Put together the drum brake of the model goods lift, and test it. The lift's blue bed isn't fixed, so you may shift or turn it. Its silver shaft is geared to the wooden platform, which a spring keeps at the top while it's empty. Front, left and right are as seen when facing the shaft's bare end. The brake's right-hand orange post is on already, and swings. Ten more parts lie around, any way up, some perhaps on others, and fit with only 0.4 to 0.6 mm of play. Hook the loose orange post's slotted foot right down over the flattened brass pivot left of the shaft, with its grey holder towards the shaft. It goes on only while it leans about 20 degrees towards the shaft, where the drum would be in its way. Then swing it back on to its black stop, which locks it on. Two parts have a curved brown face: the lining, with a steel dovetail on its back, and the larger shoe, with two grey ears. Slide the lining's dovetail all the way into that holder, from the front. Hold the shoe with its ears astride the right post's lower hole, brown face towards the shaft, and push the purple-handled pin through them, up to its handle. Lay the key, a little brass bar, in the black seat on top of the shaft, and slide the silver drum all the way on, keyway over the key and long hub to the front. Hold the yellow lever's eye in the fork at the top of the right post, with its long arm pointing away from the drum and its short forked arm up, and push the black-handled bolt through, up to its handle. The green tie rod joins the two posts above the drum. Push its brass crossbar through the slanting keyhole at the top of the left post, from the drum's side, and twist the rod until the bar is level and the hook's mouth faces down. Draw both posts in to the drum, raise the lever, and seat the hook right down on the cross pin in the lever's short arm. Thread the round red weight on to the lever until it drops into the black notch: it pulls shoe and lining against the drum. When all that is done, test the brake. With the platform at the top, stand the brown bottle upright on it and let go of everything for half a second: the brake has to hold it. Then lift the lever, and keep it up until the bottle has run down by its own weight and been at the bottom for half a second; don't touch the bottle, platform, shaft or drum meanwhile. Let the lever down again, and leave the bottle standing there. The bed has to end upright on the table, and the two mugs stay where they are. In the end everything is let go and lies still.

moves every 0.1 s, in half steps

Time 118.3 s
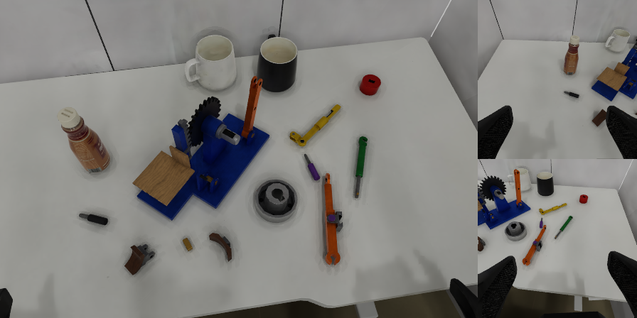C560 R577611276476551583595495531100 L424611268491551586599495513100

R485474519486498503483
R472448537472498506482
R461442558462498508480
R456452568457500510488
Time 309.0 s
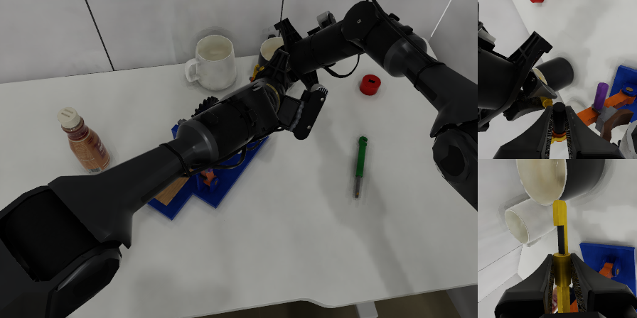C560 R518640379442573536547566441017 L517631364519566573462573443012

hold
hold
R498504498492500504500
R498508496485500509500
R496510494479500513500
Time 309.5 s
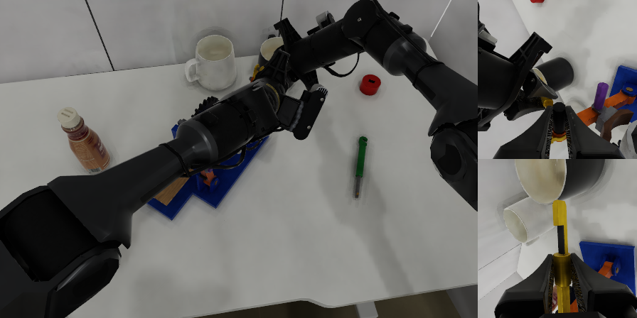C560 R518640379442573534547565440017 L517631364519566573462573443012

R494512492477502515500
R494512492475502515500
R494512492475502517500
R496508494481502513500
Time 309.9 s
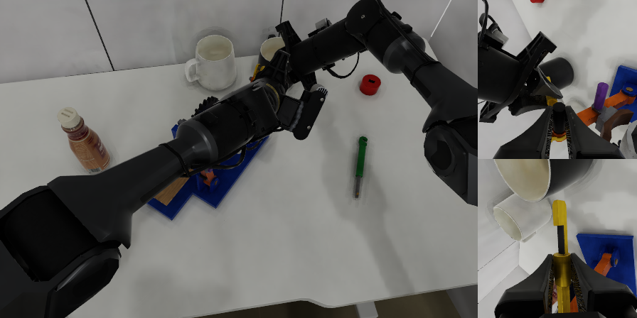C560 R517643377436572525542561433017 L517631364520566573462573443012

R498506496490502507500
R498502498494502504500
hold
hold
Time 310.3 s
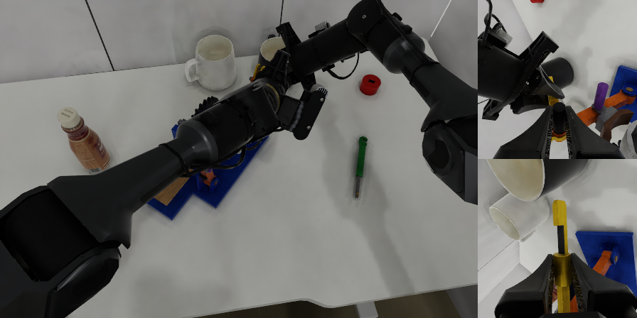C560 R517643377434572523541560431017 L517631364520566573462573443012

hold
hold
R500500500498502502517 L500500502502498500518
R500500500500502502517 L500500500502498500518
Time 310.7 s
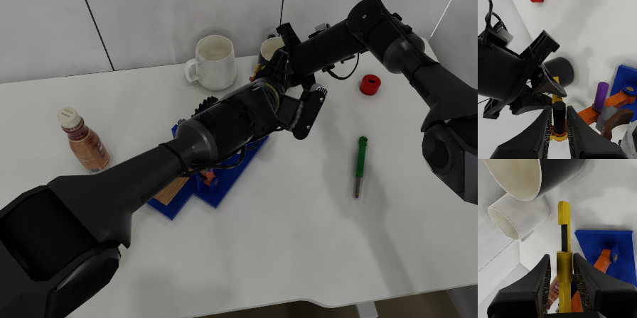C560 R517643377434572522540559430028 L516631364519566573462574444021

R500498502500502500509 L500500500500498500513
L508502492
L515502487
L515502489
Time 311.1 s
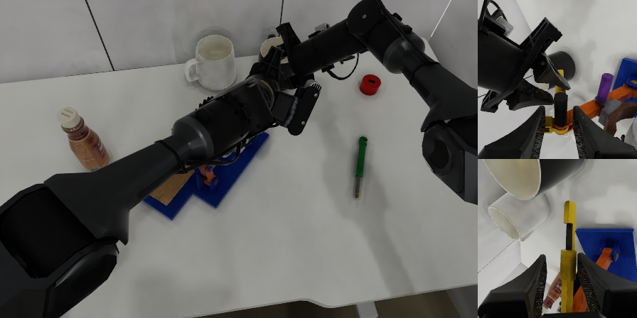C560 R516643377434571522539559429033 L515631365518565574463574444028

L513502491
L506502494
hold
hold
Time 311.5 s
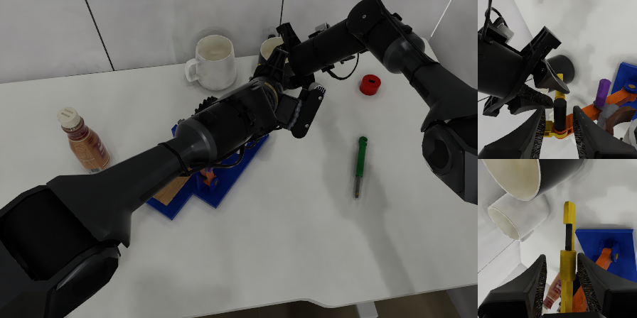C560 R516643377434572522540559429033 L516631364518566573462574444028

hold
hold
hold
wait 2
R520478493 L497490484
